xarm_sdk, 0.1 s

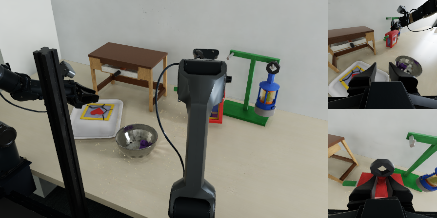R 526 -142 180, 82 23 -52, 28 -96 2, 22. L 265 161 172, 75 -54 -38, -58 -81 -1, 32. Camera -442 -448 706, 75 37 -54, 44 -90 0
right.set_servo_cartesian([526.0, -142.0, 180.0, 178.1, -58.4, 18.1])
right.set_gripper_position(188)
left.set_servo_cartesian([265.2, 160.6, 172.0, -178.3, -67.6, -37.2])
left.set_gripper_position(276)

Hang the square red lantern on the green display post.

right.set_servo_cartesian([536.4, -156.2, 211.8, 180.2, -62.4, 9.2])
right.set_gripper_position(0)
left.set_servo_cartesian([265.2, 160.8, 171.9, -178.4, -67.5, -37.1])
left.set_gripper_position(291)
